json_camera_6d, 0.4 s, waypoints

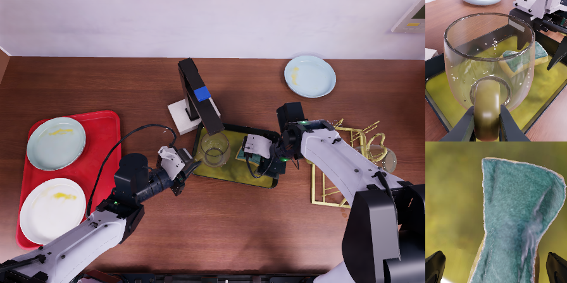R 148 60 702, -32 31 89, 23 -89 40, 74. L -48 55 618, 75 -36 55, 59 73 -34, 17. Camera 707, 0 -36 -93
{"right": {"position": [0.148, 0.060, 0.702], "rotation": [-0.919, -0.331, -0.215, 0.228, -0.890, 0.395], "gripper": 0.074}, "left": {"position": [-0.048, 0.055, 0.618], "rotation": [0.284, -0.580, -0.763, 0.594, 0.731, -0.335], "gripper": 0.017}}

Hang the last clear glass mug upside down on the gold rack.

{"right": {"position": [0.166, 0.045, 0.639], "rotation": [-0.905, -0.308, -0.295, 0.247, -0.942, 0.227], "gripper": 0.076}, "left": {"position": [-0.038, 0.052, 0.607], "rotation": [0.218, -0.762, -0.610, 0.598, 0.599, -0.534], "gripper": 0.000}}
